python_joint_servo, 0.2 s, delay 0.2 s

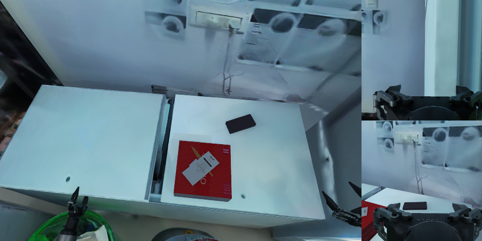R joints -122 53 120 121 65 -35 -54, 306 -450 312, 88 37 -29, 38 -92 -1, 103. L joints 124 -61 -62 -96 53 -24 -42, 262 525 12, 100 1 -1, -1 0 -100, 103. Camera 99 47 1011, 50 5 -86, 10 -99 0
right.servo_j([-2.133, 0.928, 2.095, 2.106, 1.135, -0.611, -0.938])
right.gripper.move(0.103)
left.servo_j([2.158, -1.056, -1.076, -1.678, 0.927, -0.416, -0.726])
left.gripper.move(0.103)

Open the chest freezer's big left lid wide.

left.servo_j([2.224, -1.061, -1.148, -1.764, 0.876, -0.420, -0.679])
